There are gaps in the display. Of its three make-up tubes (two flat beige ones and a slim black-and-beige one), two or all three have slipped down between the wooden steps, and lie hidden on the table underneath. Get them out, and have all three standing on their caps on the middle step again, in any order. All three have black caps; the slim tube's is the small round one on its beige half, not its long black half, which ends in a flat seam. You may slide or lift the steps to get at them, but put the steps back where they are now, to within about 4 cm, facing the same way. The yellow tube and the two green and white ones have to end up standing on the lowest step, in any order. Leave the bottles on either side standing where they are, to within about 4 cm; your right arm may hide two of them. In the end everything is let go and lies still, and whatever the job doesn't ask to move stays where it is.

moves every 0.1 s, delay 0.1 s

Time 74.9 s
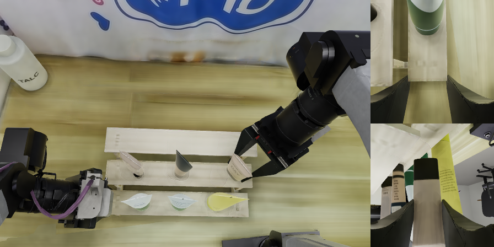C571 R533631269463588469552492415035 L475662259580560498499498400048

R495501506501502507490
R494501507502502508490
R494502507501502508490
R494502507501502509490
R495499507502501508490
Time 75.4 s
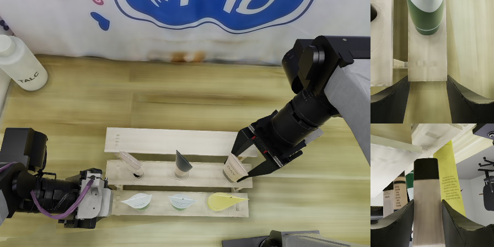C571 R532634269460585466551490414035 L475662259580560498499498400048

R496496506503501507490
R497494507504501506490
R497494506505501506490
R498495506505501506490
R498494506505501505490
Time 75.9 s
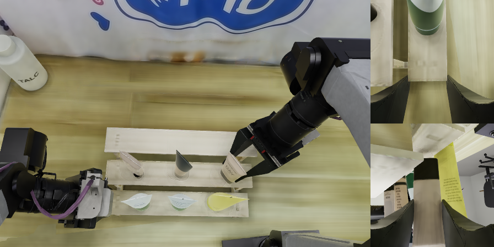C571 R531634270458584466550491414035 L475662259580560498499498400048

R498495505504500504490
R498495504503500503490
R499496503503500502490
R500497503
R500497503
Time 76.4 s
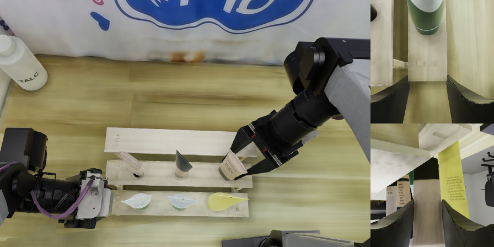C571 R531634270454583467550494414035 L475662259580560498499498400048

R500498502
R500498502
R500498502
R500499502
hold
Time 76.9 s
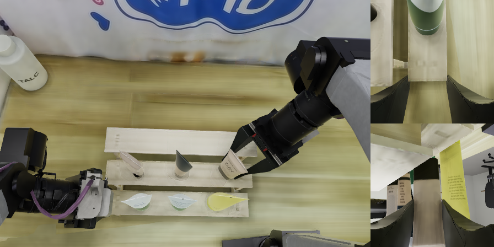C571 R531633271454583469550496414035 L475662259580560498499498400048

hold
hold
R500502500
R500504500
R500507499
R500509498
